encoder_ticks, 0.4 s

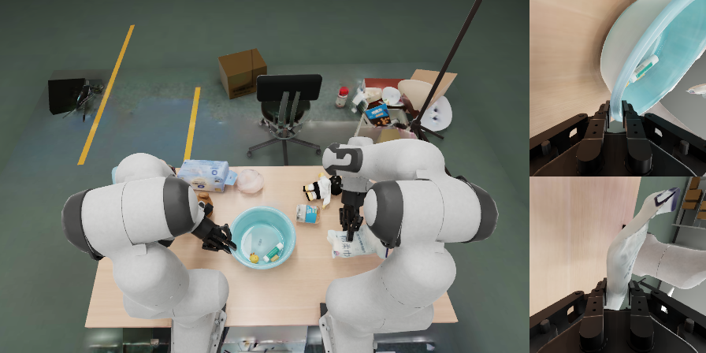R joints -4 3 3 -140 3 92 32, 253 -243 166, -78 6 -63, -62 -22 75, 24. L joints 8 -3 5 -166 -46 118 -9, 214 162 93, -30 -72 -62, 38 -69 62, 15. Camera -163 33 1147, 55 2 -84, 5 -100 1
2007,2083,2078,452,2077,3099,2412,24,2135,2014,2107,155,1522,3391,1951,15

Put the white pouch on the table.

1961,2170,2033,461,2089,3164,2387,0,2135,2014,2107,155,1522,3391,1951,0
